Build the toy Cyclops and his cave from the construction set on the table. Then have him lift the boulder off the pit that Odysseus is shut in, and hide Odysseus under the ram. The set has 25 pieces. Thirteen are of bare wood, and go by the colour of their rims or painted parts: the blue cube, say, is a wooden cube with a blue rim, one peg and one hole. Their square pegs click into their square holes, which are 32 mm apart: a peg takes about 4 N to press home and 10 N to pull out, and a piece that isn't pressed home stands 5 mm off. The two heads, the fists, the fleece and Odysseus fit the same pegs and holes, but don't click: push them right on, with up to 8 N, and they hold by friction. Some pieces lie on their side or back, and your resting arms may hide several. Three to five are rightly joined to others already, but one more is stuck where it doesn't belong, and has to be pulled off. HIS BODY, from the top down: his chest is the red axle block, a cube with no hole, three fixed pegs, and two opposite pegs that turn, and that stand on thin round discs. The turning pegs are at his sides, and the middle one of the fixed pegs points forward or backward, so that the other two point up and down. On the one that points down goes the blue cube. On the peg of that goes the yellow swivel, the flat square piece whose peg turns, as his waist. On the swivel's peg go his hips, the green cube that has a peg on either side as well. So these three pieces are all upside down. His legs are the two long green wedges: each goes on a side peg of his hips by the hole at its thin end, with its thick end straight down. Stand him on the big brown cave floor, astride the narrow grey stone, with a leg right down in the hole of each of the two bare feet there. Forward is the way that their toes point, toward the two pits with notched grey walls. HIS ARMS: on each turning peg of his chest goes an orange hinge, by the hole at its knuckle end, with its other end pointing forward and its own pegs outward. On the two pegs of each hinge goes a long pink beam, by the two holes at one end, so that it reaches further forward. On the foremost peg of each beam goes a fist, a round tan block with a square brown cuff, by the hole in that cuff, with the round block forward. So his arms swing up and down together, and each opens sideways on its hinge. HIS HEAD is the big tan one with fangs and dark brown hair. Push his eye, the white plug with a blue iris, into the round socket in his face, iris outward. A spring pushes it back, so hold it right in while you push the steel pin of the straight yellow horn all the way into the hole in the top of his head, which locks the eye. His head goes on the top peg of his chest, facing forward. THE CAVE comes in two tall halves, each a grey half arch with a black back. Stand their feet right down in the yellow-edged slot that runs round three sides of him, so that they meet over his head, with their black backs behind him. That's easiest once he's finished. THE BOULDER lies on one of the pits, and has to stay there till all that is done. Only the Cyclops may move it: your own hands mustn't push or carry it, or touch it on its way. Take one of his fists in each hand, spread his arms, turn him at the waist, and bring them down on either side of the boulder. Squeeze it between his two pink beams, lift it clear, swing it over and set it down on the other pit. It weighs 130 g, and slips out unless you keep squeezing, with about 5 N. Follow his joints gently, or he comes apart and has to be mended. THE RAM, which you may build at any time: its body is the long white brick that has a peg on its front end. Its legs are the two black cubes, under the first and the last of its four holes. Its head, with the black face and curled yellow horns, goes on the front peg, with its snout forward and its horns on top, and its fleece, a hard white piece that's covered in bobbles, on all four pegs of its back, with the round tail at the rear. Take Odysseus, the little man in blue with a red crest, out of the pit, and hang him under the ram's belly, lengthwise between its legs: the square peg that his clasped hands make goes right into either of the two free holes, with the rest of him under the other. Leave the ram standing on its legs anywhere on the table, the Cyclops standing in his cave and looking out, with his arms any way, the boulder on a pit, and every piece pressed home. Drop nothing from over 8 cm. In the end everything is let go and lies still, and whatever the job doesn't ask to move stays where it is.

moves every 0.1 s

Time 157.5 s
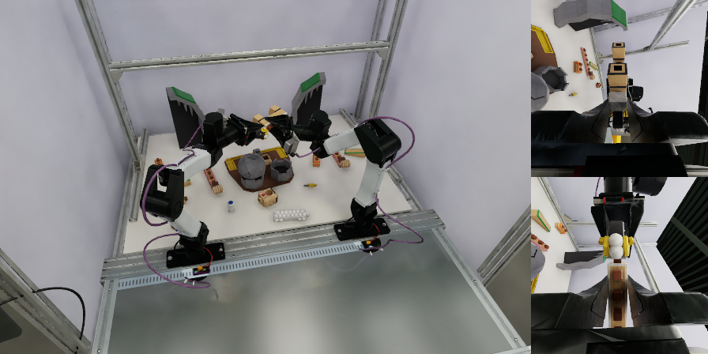C543 R497673506402483492518402494031 L495673500566506575518402492030

R494500491500497500490
R495500492500497500490
R496500493500497500490
R496500493500497500490
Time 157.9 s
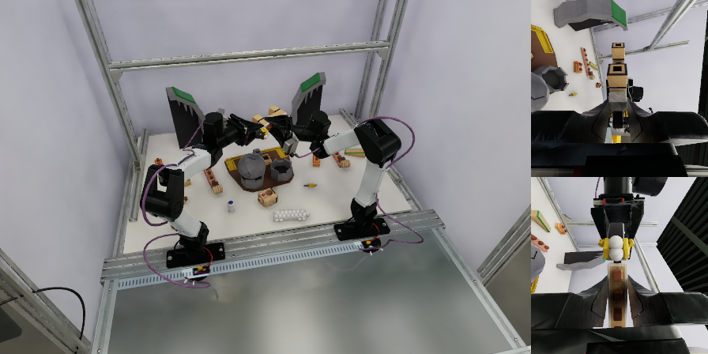C543 R497673506402483492518402494031 L495673500566506575518402492030

R496500493500497500490
R496500493500497500490
R496500493500496500490
R496500493500496500490
R496500493500496500490
R496500493500496500490
R496500493500496500490
R496500493500496500490
R496500493500497500490
R496500494
R497501494
R497501495
R497501495
R497501495
R497501495
R497501495
R497501495
R497501495
R497501495
R497501495
